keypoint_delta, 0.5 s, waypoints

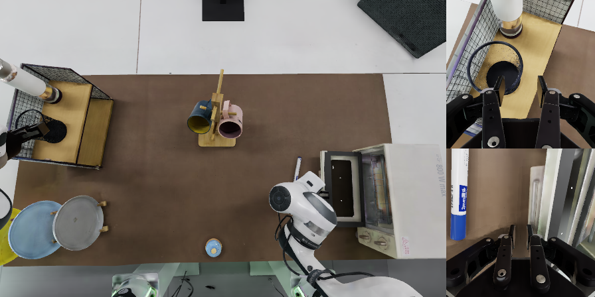R 379 848 -54, 63 78 -1, 78 -63 0, 21. L -536 592 151, -15 82 55, 96 0 27, 45. Camera 882, 1 99 15, 100 -1 0

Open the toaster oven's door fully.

R499498504501501502507494502 L500500500495500499504500501
